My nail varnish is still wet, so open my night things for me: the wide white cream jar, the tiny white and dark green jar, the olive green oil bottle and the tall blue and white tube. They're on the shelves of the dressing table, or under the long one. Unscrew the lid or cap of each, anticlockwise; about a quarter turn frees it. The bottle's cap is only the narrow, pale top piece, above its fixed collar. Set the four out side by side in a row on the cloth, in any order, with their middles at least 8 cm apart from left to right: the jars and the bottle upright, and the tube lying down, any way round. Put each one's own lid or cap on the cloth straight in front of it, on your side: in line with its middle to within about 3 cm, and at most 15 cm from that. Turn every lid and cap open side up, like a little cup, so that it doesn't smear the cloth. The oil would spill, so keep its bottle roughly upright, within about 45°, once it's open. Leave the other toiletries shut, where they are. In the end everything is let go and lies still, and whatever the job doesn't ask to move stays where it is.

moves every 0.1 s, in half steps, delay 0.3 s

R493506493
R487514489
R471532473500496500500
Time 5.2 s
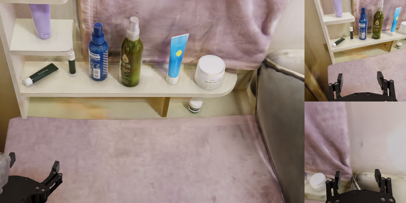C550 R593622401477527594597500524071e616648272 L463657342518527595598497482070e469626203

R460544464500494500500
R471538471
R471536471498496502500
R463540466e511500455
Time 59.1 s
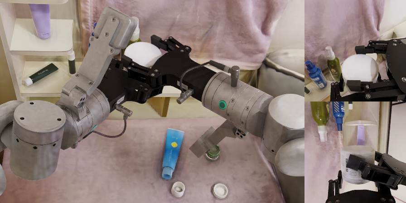C550 R504618374428519567432502426061e631590325 L507629372550534580585499447061e423588261

R500506500
R500506500
R502504500
R501504494500492498490 L501498494502508500490
R499502490500484498490 L501498490502514500490
R498498484500472498490 L500494484502524500490
R498496478500464498490 L500492480502532500490
R498492478500462500490 L500488478502536500490
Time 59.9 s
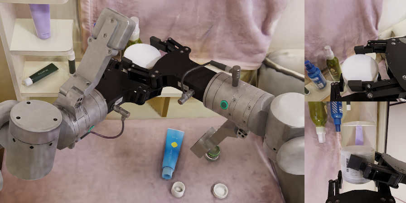C550 R504619372424520562437501422061e633589324 L507630371554534577582500443061e423587260

R498492478502462500490 L500488478502536500490
R498490478502462498490 L500488480502534500490
R498492478502462498490 L500488480502534498490
R498490480502462500490 L500488482502534498490
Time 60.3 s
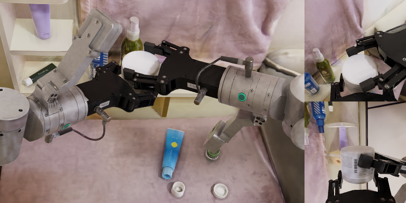C550 R503618367410520539461500408061e638586322 L506629366571534561565500424061e423586259

R496494479502462498490 L498490482502534500490
R496494479502460498490 L498490482502534500490
R494492479502460500490 L498488482502534500490
R494494481502462498490 L498490484502534500490
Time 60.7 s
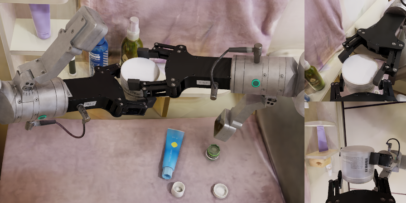C550 R503617361403521511489500401061e638584323 L506628360585534541544500410061e423587262

R494494481502462498490 L496490483502534500490
R494494481502464498490 L498490484502532498490
R494494483502468498490 L498490486500528498490e514520536
R495498489502478498490 L499490492500518500490e511516525
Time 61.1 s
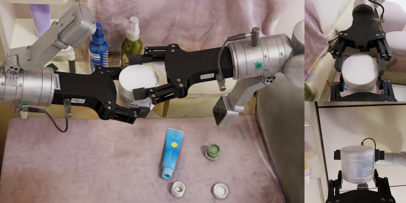C550 R503616356404521482518499402061e632583325 L505627355592534517518500402061e425589269

R497502494502484498490 L500490498502514498490
R497504490500482498490 L501492494502516498490
R498500496500490498490 L500492498500508498490
R496496500 L500492502
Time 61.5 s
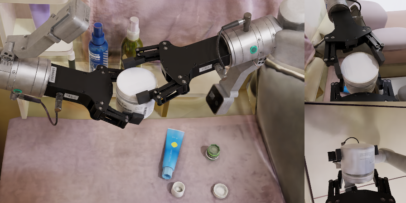C550 R502615353409521465536500407061e625582328 L505627351594534502502500400061e427592274

R498492500 L502492502
R498488500 L502492502
R498490500 L502494502e498486502
R498494498 Le498486502
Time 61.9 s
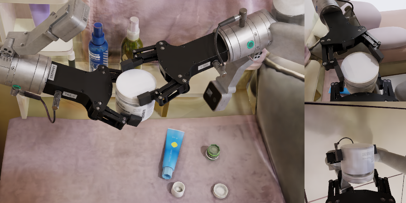C550 R502614352411521461540499408061e622582329 L504626351594534499498500400061e428592277

hold
hold
hold
hold
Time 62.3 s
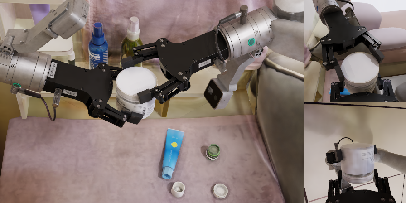C550 R502613352410521461540499408061e622582329 L505625351594534499499501400061e428591277

hold
hold
hold
hold
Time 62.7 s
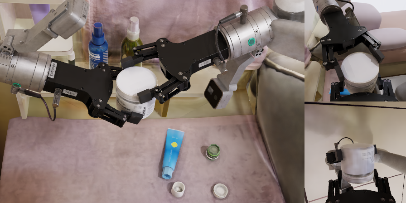C550 R502613352411522461540499408061e622582329 L505625351594534499499501400061e428591277

L500502500
R498496498 L500504500
R500494498 L500506500
R500490498 L500508500
R502488500500502502490 L500518502500496502490
R506488503496506502490 L500522504500492502490
